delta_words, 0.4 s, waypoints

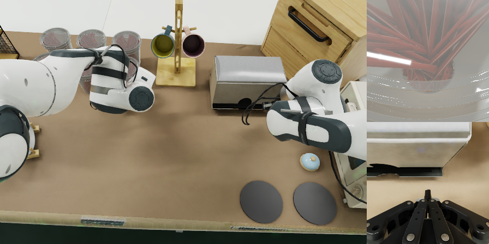R 344 787 533, 0 95 30, 100 0 1, 0. L -179 851 666, -25 72 64, 93 0 36, 88. Camera 857, 3 85 53, 100 -4 0

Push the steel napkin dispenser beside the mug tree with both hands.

R right 0 close 1 L right 11 up 60 near 31 tipaway 1 tipleft 1 open 1
